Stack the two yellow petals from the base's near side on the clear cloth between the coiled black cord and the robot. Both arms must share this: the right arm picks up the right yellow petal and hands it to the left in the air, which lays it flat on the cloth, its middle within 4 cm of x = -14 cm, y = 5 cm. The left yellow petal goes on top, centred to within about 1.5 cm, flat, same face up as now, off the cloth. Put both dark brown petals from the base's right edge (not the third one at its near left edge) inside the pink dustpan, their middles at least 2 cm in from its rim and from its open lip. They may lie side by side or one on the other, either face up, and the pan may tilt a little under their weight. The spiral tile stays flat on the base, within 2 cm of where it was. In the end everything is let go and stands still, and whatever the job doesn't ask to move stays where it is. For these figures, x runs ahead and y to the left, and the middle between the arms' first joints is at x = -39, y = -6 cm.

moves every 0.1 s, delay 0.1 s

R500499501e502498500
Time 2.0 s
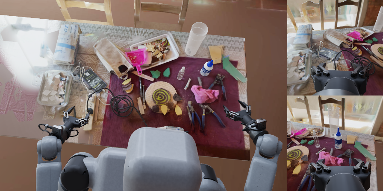C572 R623799338475556579595501530090e610762191 L425801328527558577595498468089e414759184

R502497503500500498500e508491500
R503494506500499495500e516480499
R500491509500498493500e524470501
R496490513499498492500e530461504
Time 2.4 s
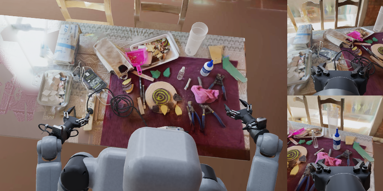C572 R624797340478557579595496530090e615756192 L425801328527558577595498468089e414759184

R490491516499497491500e534453510
R481493519498496492500e537448517
R471500519497495493500e537445526
R461508519496494494500e535444536
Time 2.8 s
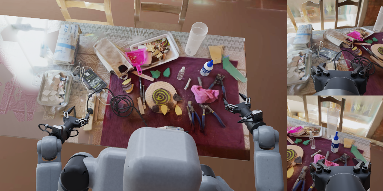C572 R620793348482560578594487531090e628738198 L425801328527558577595498468089e414759184

R451518515494495496500e532447545
R443527509493495497500e527452554
R436536501491495498500e522459561
R433546491489496500500e516469567
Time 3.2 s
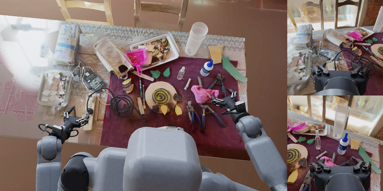C572 R602802354483567573593487534090e639721216 L425801328527558577595498468089e414759184

R431550482487496501500e510478569
R434553472486497501500e504488568
R438552464486498500500e499496564
R445549458486498500500e495502558
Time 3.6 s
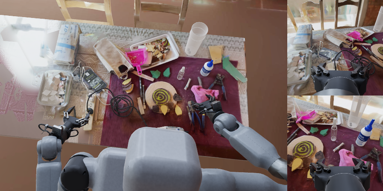C572 R579821346482578560593494536090e642714240 L425801328527558577595498468089e414759184

R451542458487498500500e493507549
R461535461489498500500e492509540
R470525469492498500500e493508529
R482515479495499500500e495506518
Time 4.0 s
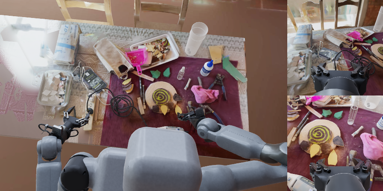C572 R564835333482586548593499537090e641715255 L425801328527558577595498468089e414759184

R491507490e498503508
R496502497
R499501498
hold
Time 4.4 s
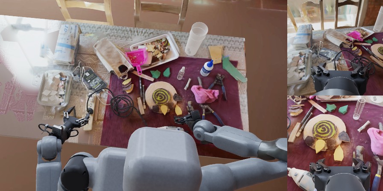C572 R562836331481586547593500538090e640716259 L425801328527558577595498468089e414759184

hold
R499502501500500500466
R498505503500500500466
R499505504500500500475
R500505504499500499492
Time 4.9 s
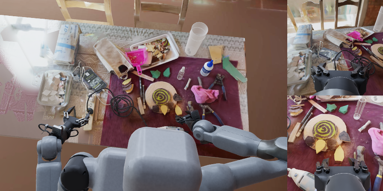C572 R561837331481586547593500538058e640717260 L425801328527558577595498468089e414759184

R499505505
R498504505
R499504505
R499505506
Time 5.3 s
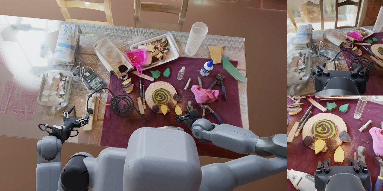C572 R561839332481587546593500538057e639718263 L425801328527558577595498468089e414759184

R499504506
R498505504
R498506504
R499505504
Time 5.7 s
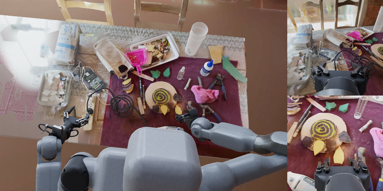C572 R561841334482587546593500537057e638718265 L425801328527558577595498468089e414759184

R499505503
R499506503
R499506502
R500506501
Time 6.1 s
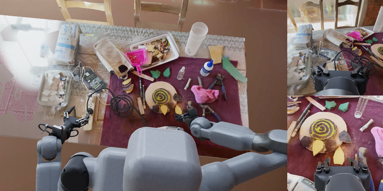C572 R561843335482587546593500537057e637719267 L425801328527558577595498468089e414759184

R499507501
R500507501
R500506500
R500505500
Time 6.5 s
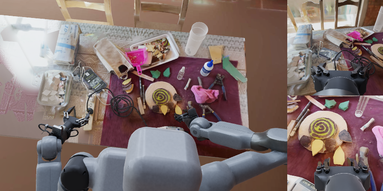C572 R560845335482587546593500537057e637720269 L425801328527558577595498468089e414759184

R500505500
R500505500
R500505500
R500506499
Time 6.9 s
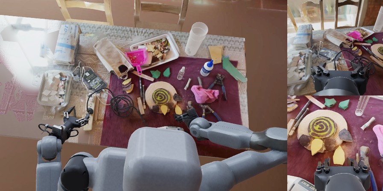C572 R560847335482587546593500537057e636721270 L425801328527558577595498468089e414759184

R500500500
R500500500
R500499500
hold
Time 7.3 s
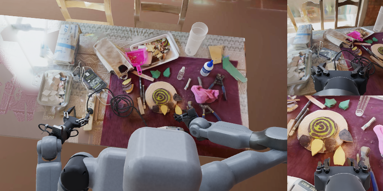C572 R560847336481587546593500537057e636721270 L425801328527558577595498468089e414759184

hold
hold
R501499500501500500460
R502498500501499501460
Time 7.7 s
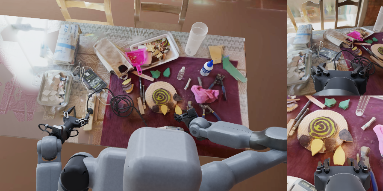C572 R560846336481587546593500538047e636721270 L425801328527558577595498468089e414759184

R502499499501500501460
R502500500500500500463
R500500500500500500463
R500500500500500500463
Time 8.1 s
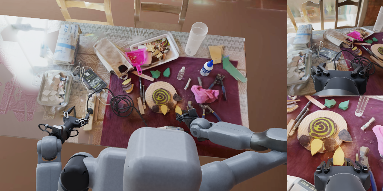C572 R561846336481586546593500538038e637720269 L425801328527558577595498468089e414759184

hold
R500495500 L506500500500504501500
R500489500 L512501501499507502500
R500479500 L522502502498514503500
R500471502 L531502502498519504500e451481519
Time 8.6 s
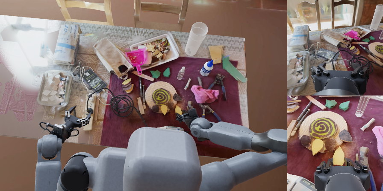C572 R560843335481587546592500538038e638719266 L430801328534560573591500458089e407756188

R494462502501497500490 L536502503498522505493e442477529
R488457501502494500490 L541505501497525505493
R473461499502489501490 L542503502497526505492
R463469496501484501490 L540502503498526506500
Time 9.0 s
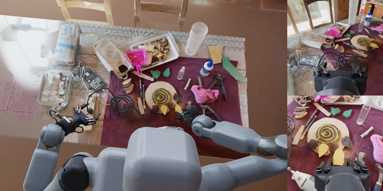C572 R555829334477587544589500546038e639715263 L446801329552564556571504430082e386749203

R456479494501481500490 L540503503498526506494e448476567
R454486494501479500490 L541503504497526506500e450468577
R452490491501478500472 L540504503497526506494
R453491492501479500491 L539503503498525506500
